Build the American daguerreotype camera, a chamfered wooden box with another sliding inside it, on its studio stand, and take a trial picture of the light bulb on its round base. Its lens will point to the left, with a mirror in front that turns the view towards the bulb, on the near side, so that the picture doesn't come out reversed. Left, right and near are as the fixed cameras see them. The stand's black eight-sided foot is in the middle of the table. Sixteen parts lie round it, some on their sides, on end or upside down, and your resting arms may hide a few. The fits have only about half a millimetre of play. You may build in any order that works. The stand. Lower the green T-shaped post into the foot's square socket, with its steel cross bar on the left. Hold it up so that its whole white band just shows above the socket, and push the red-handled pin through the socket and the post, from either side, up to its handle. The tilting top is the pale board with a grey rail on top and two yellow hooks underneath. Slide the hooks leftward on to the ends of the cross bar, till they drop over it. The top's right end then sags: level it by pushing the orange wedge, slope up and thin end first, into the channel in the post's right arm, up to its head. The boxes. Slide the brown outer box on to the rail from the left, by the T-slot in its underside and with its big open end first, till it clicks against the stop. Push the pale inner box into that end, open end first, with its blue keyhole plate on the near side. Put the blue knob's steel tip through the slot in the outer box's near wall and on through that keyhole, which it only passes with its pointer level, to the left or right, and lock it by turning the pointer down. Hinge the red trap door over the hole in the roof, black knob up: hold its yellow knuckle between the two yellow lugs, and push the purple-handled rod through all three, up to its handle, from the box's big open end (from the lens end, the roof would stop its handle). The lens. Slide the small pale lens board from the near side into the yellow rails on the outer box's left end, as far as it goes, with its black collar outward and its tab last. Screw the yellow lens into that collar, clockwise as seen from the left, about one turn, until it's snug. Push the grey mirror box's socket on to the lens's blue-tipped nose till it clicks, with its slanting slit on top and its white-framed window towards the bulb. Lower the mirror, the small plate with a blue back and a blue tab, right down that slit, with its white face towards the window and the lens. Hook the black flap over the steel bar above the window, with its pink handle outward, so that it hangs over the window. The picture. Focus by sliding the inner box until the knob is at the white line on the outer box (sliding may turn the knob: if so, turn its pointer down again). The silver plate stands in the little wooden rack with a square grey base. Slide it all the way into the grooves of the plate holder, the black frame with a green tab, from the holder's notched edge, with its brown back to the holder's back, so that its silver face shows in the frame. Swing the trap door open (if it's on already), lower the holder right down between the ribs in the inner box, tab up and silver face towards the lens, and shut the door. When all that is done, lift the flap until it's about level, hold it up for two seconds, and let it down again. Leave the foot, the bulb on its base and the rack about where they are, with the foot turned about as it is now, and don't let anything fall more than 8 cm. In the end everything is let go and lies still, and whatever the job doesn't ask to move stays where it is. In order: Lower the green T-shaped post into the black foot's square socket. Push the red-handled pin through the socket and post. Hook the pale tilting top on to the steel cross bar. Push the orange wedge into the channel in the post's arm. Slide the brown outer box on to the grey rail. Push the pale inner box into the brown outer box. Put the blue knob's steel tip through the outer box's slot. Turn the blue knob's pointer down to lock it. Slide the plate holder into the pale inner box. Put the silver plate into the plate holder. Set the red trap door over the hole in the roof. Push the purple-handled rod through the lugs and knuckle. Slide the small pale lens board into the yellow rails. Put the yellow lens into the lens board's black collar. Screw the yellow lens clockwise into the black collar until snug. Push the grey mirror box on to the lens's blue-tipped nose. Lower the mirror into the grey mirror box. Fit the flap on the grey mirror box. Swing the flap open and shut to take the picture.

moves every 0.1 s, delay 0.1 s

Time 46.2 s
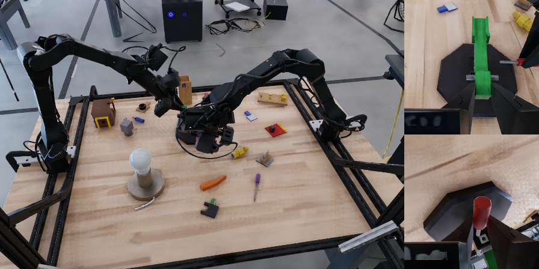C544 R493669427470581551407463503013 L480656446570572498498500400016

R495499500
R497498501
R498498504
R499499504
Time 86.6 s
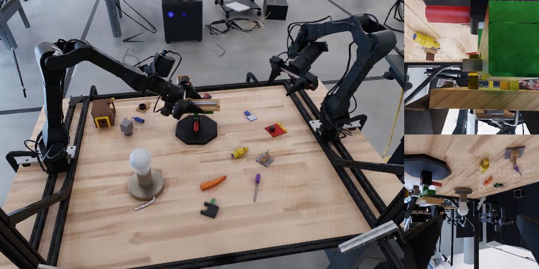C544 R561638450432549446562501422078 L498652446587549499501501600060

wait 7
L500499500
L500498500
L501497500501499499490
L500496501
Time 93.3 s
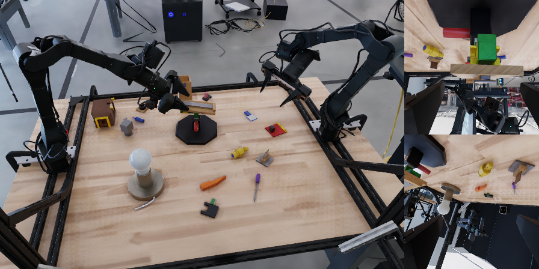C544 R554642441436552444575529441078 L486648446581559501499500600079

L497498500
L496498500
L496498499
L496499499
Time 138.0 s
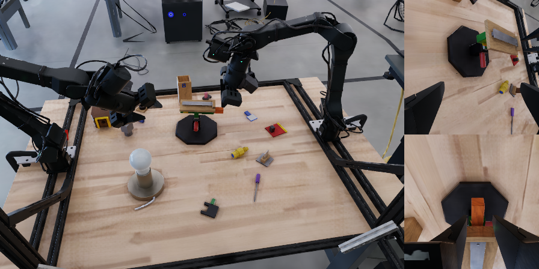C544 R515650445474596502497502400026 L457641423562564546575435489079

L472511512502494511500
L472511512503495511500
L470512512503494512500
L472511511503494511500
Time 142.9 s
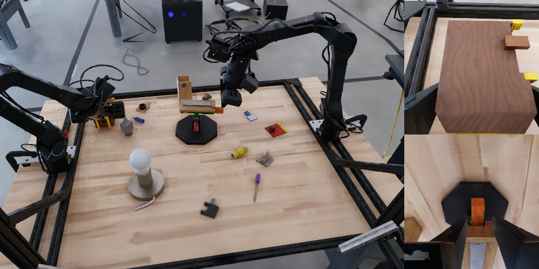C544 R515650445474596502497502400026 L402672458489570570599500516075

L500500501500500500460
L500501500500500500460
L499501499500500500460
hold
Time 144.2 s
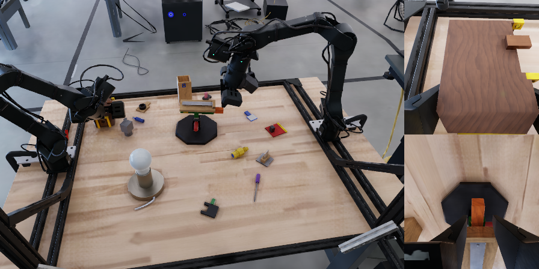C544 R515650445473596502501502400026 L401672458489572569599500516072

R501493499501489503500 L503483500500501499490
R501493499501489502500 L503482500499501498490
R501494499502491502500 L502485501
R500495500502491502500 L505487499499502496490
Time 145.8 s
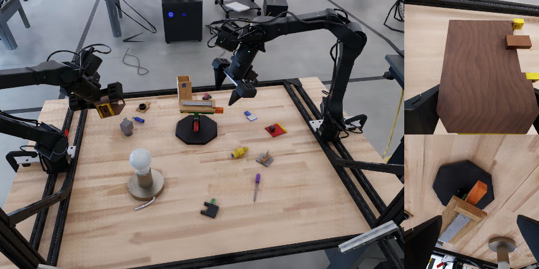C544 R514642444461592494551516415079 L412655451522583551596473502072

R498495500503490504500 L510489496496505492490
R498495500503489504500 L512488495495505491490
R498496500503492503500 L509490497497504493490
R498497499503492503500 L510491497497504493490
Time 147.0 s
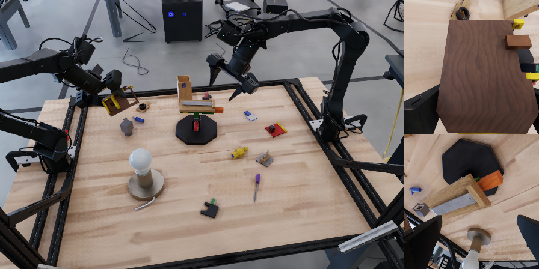C544 R511638444452587487576533444079 L424647445554579528583444495072

R496496500504491504500 L510492495495505492490
R496496499505489505500 L513490494495506490490
R497497500504493504500 L509492496497504494490
R497498500504493503500 L508492497497504494490
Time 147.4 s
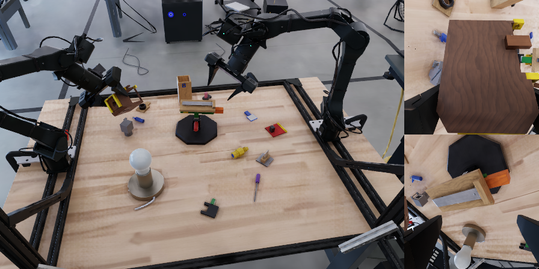C544 R510637444449585486580540455079 L428644442564574519576435495072

R497497500504490504500 L510491496496505492490
R496496499505489505500 L512491494494506490490
R495496500506489505500 L513490494494506490490
R495497500506489505500 L513491494495505490490
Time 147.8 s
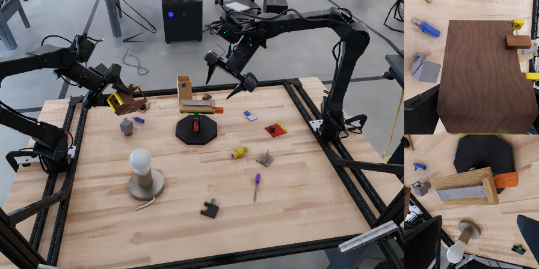C544 R508636444446583484582547467079 L432642440573568508568427496072

R495497501506489505500 L513492494495505490490
R494497500506488506500 L512492494494506490490
R494497500506489506500 L513492493494507490490
R495498500506490505500 L512492494495506490490
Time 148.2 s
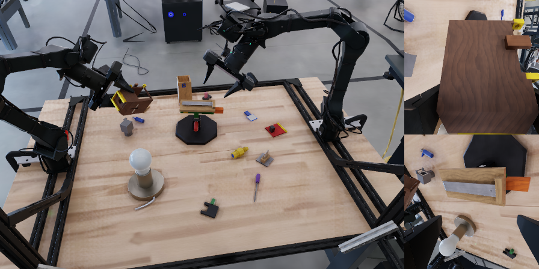C544 R506635444442579481582556485079 L437639437582557497557418499072

R495498501507489505500 L512493494495506490490
R494497501507488506500 L513495493494506490490
R495498500506490505500 L511495494495505491490
R494497500507489506500 L509496495496504493490
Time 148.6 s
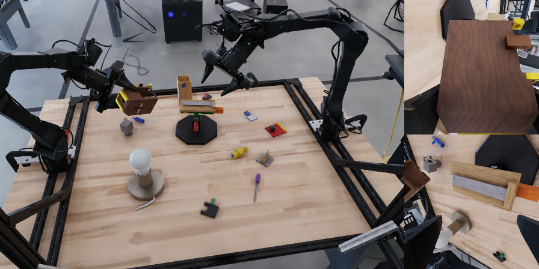C544 R504634444439577479578562503079 L442637434588545486546411502072

R492496500509487508500 L507497497497503494490
R491497500510485509500 L504498498498502497490
R491497500511485509500 L501498500
R491498500511485508500 L501498501
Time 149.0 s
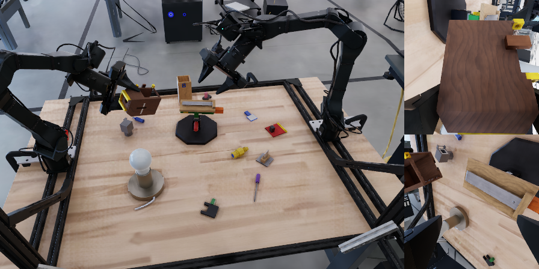C544 R501633444436573476570568522079 L444637433590540482541409504072

R491498501511485508500 L501498501
R490497501511486509500
R489497501511486510500 L500498501
R490497500511486510500 L500498501
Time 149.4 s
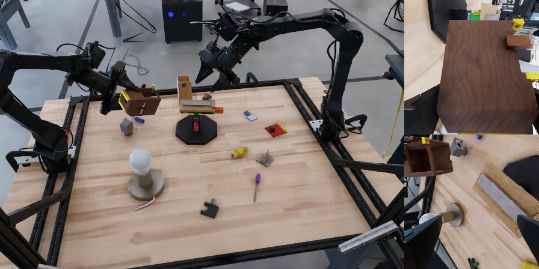C544 R497632444432568473552571548079 L443637433590540482541409504072

R490498500512487509500 L501498501
R489498500512487509500 L501498501
R489498501512487510500 L501498502
R489499500512487510500
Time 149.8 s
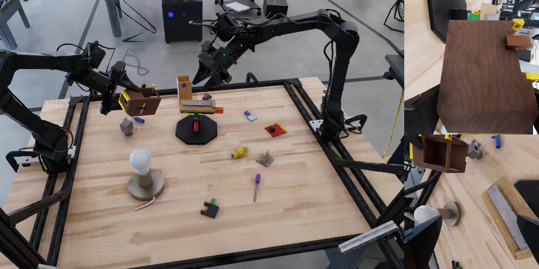C544 R493632444429563470532568566079 L444637433590540482541409504072

R488498500512487510500 L500498502
R488499501513488510500
R488499501513488510500
R488499501513488511500
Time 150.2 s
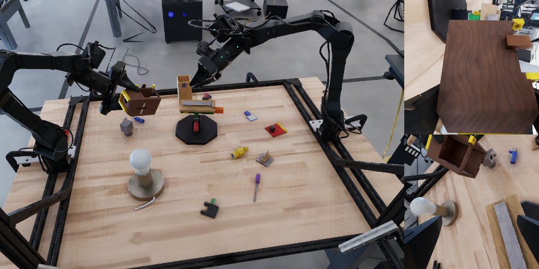C544 R489632445426559467513560579079 L443637433590540482542409504072

R488500501513488511500 L501498501
R487499501513488511500
R487499501513489510500
R487500501513489510500
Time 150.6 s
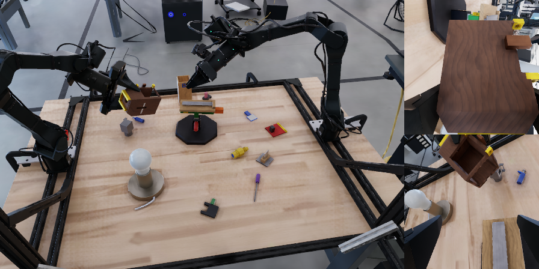C544 R484632445424554464490545589079 L444637434590540482541409504072

R486500502513489511500
R486501501513489511500
R486501501513490511500
R491500501508494507500
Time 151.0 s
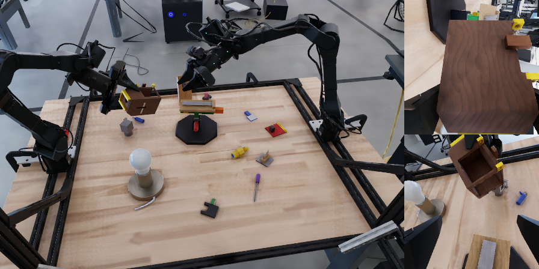C544 R478633446422549461471527592079 L444637434590540482541409503072

R492500501507495506500
R491500500508494507500
R490501501509494507500
R491501500509495506500
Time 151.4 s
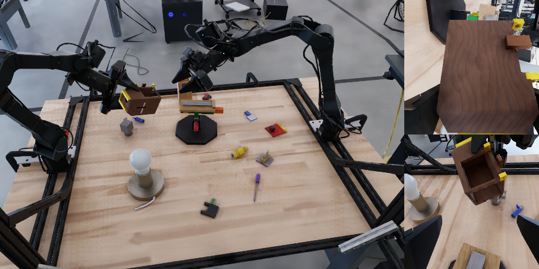C544 R474634446421545459460511591079 L444637434590540482541409503072

R491500500507495506500
R492501500506495506500
R493501501506496505500
R494501500505497504500
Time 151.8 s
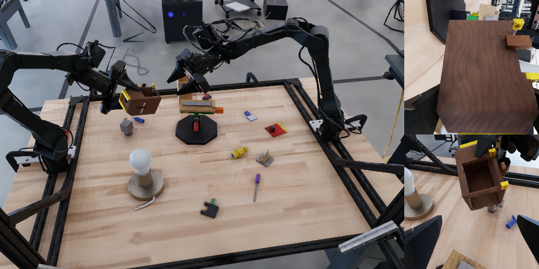C544 R471634446420543458454500589079 L444637434590540482541409503072

R495499500504498503500
R495500501504498503500
R495500500504497503500
R495501500503497503500
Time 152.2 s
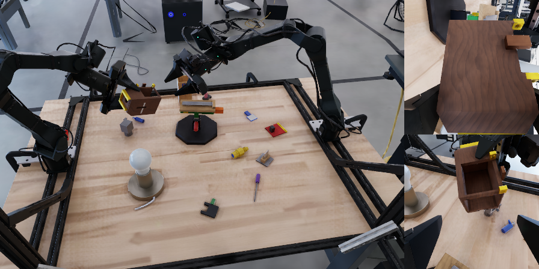C544 R470635446420542458451495587079 L444637434590540482541409503072

R495501500503498503500
R495501500503498503500
R495501500504498503500
R496501499504498503500
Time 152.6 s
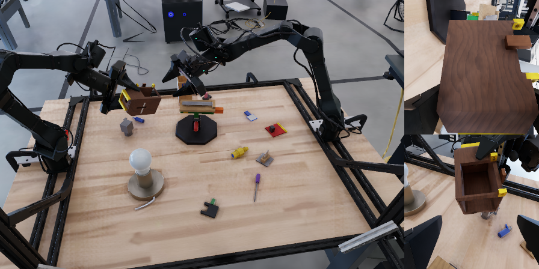C544 R467636447419541457449488585079 L444637434590540482541409503072

R496501501503498503500
R495500500503498503500
R495501500503498503500
R496500500502498502500
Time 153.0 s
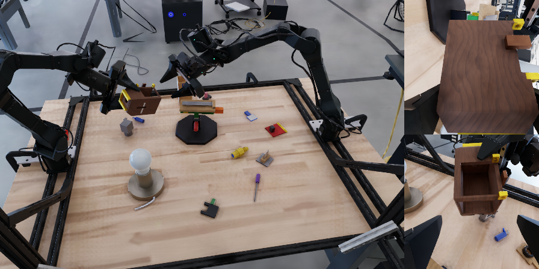C544 R466636446419540457447484583079 L444637434590540482541409503072

R498500500
hold
hold
hold
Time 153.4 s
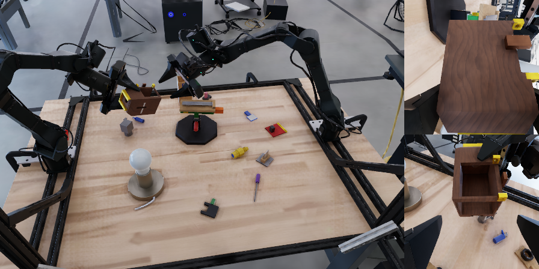C544 R465636446419539456446482582079 L444637434590540482541409503072

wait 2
R497500499
R495502498501500501500
R492504497
R488506495
R487506495
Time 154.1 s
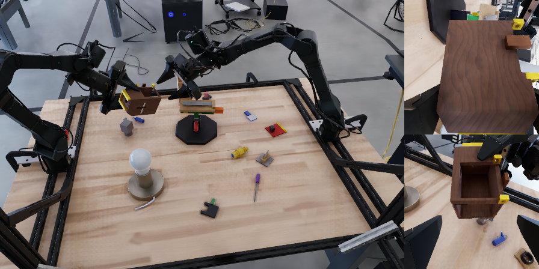C544 R463638445419539456446481582079 L444637434590540482541409503072

R492503496
R493503496
R492503497
R491504497
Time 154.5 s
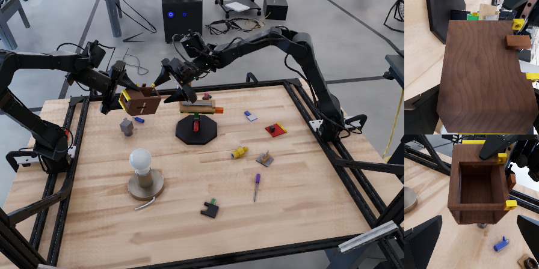C544 R459640443419539456446480582079 L444637434590540482541409503072

R491503495
R492502497
R494503498
R495502498
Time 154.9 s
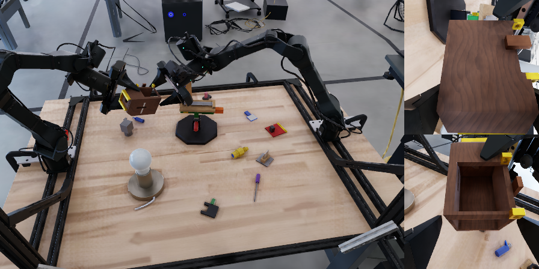C544 R456641442419539456446480582079 L444637434590540482541409503072

R495502498
R494503498
R495503497
R496502498
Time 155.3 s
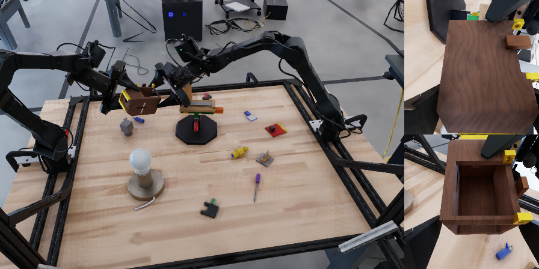C544 R454642441419539456446480582079 L444637434590540482541409503072

R496502498
R496502499
R496502498
R496501499
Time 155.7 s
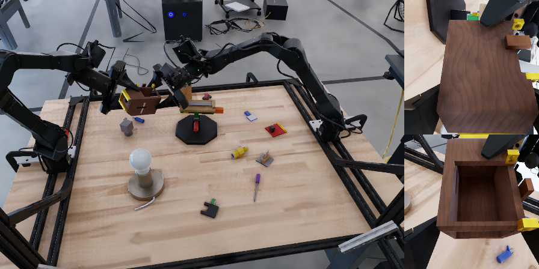C544 R453643440419539456446480582079 L444637434590540482541409503072

R495501498
R495501499
R496502498
R496502499
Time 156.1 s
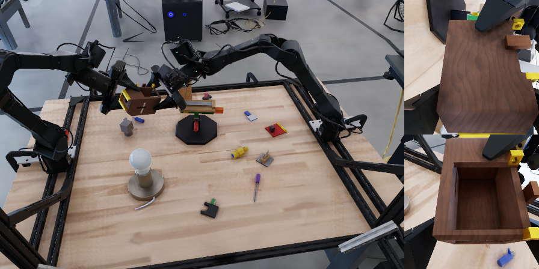C544 R451643439419539456446480582079 L444637434590540482541409503072

R497502498500500501460
R498501500500500501460
R499500500500500500460
R499501501500500500460
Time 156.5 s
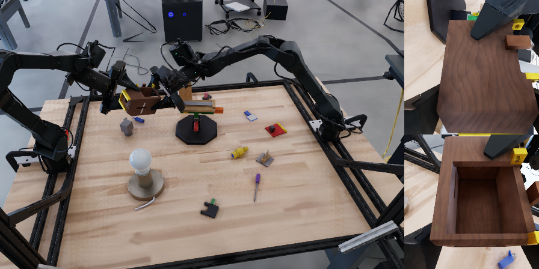C544 R450644439419539456446480582066 L444637434590540482541409503072

R500500500500500500460
R500501500500500500460
hold
hold
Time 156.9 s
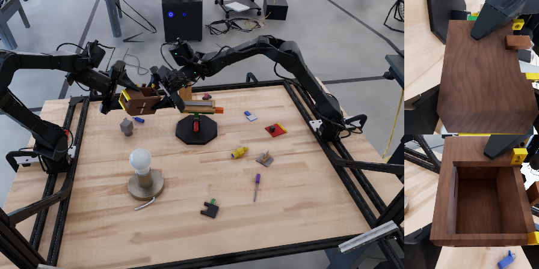C544 R450644439419539456446480582066 L444637434590540483542409504072

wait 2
L499501500500500500514
L500500500500500500509
L500500500500500500508
hold
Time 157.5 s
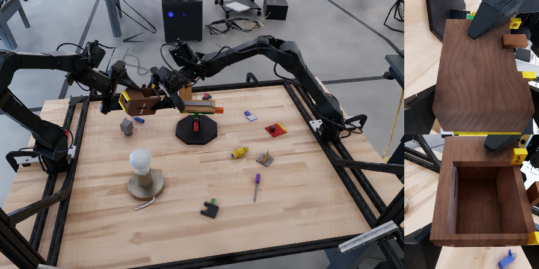C544 R450644439419539456446480582066 L444637434590540482541409503079

hold
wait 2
L498500501
L497499501
L492496502
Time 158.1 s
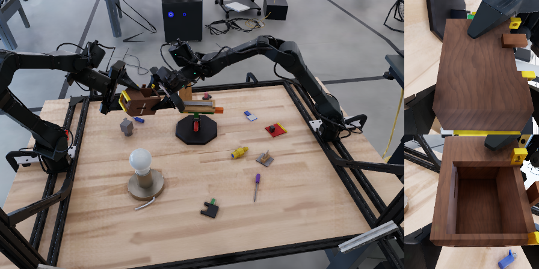C544 R450644439419539456446480582066 L443637434590540482541409504079

L488495503
L487494503
L491496502
L491496502
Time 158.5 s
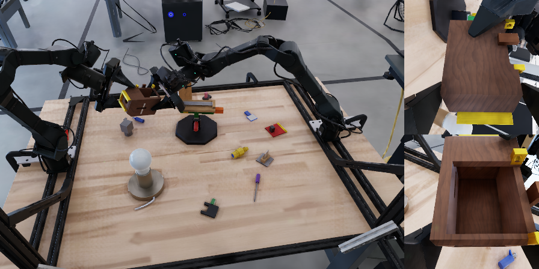C544 R450644439419539456446480582066 L439635434590540482541409503079

L489496502
L486494504501499500500
L486495503
L488495503
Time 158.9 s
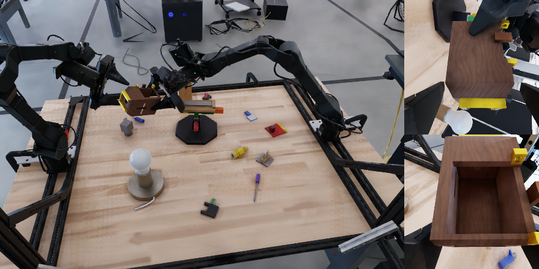C544 R450644439419539456446480582066 L434632436590540483541409503079

R502497500500501499490 L488498499502501501500
R505496500 L487499496504501501500
R507496500499502498490 L486500494504501501500
R507496500499502498490 L486500494504501501500
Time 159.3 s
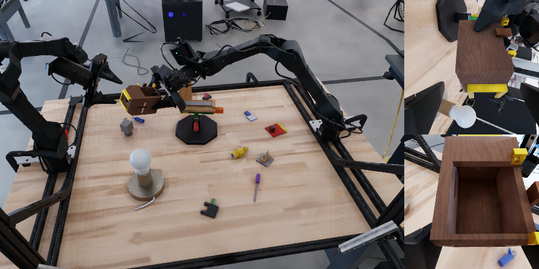C544 R451643439419540457447481582066 L430631435590541483541409500079

R505497500 L490501495503501501500
R507496500500503498490 L493502495504502502500
R510494501499504497490 L495504494505502502500
R512492501498505496490 L494505493507502502500
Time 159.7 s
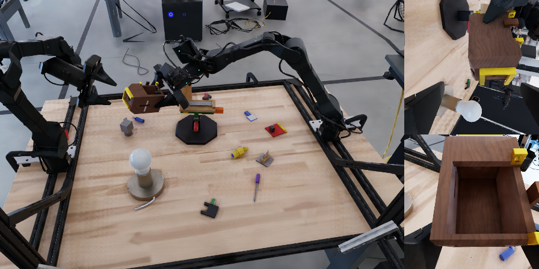C544 R455641439419542460450483585066 L426632432588543483543410493079

R513492501498504496490 L494505492506502502500
R513492502499505496490 L494505492506503502500
R513493501499505496490 L495505491506503502500
R508496501499503498490 L497504495503502501500
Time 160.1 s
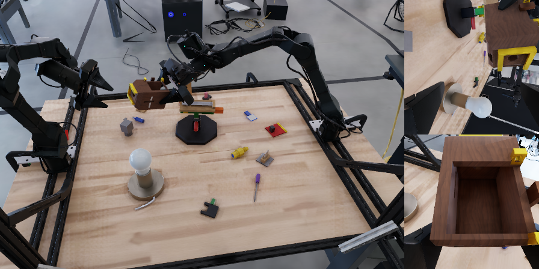C544 R460637439418546465455487588066 L423634429587547484544412483079

R508496501499504497490 L497504495504502501500
R511496502498506495490 L497505493507503502500
R513494503498508494490 L497507491509503503500
R513493503498508494490 L497507492509503503500
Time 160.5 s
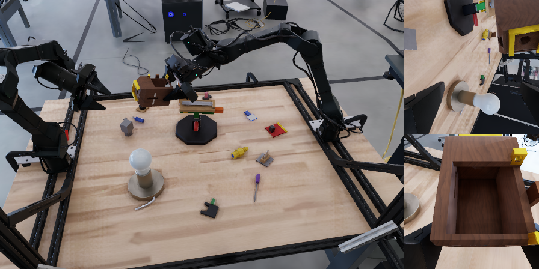C544 R463635440419549469459490591066 L422635427586549485545414477079

R509497502499505496490 L498505495506502502500
R509498503498507494490 L499506494508504502500
R512500505497511492490 L500509491512506503500
R510499504498511493490 L500509492511505503500
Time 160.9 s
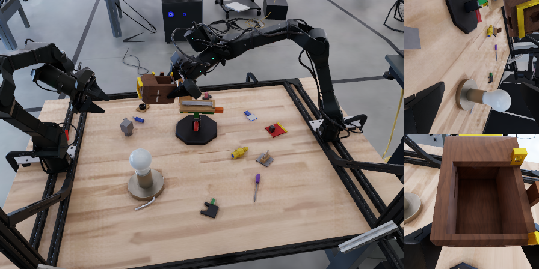C544 R468634441421556477470497595066 L422638423583554486546420462079

R506501506498512493490 L503509494512505503500
R504505507498513491490 L506510494514506504500
R503505506499511493490 L505508495510504503500
R499508506499509495490 L506507498508503502500
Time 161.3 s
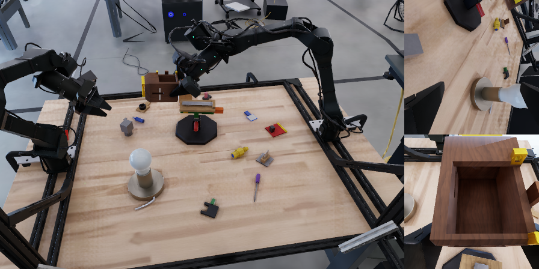C544 R470634443423563488484500599066 L423641422580559490546429447079

R496511505500507496490 L507506499508503502500
R495511506500507496490 L508506499508504502500
R495511505499508496490 L506506499508503502500
R496508504500506497490 L504505499506502502500
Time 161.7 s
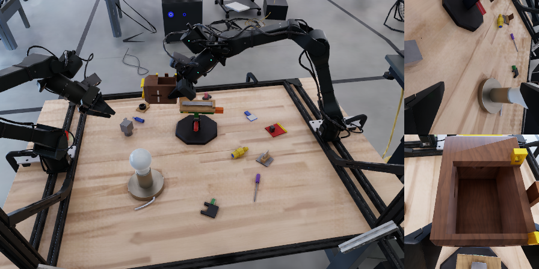C544 R469638445427568496496501600066 L426644421578562493545437436079

R499506503500503498490 L505504500504502502500
R500505502 L506503501504502502500
R501506501500501499490 L507504501505502501500
R501506500 L506503502504501501500
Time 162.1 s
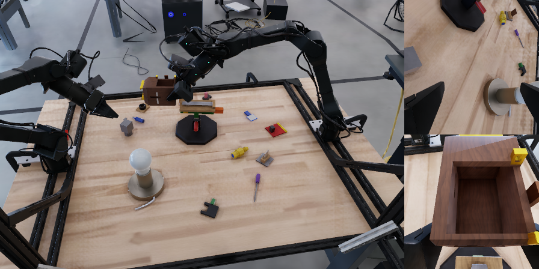C544 R469640446428569498499501600066 L428645421576564495544442431079

R501506501 L505503502503501501500
R501505501500501500490 L505503501503501501500
R501504501 L505503501503501501500
R501503501500502500490 L504503500503501501500
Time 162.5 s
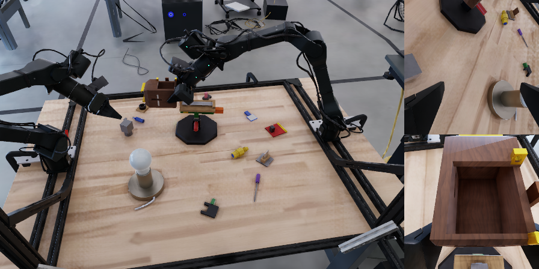C544 R469643446428570499500501600066 L431646421576565496543446428079

R501503501 L504502501503501501500
R500503500 L503501501
R500502500 L503502502502501501500
R501502501 L503502502
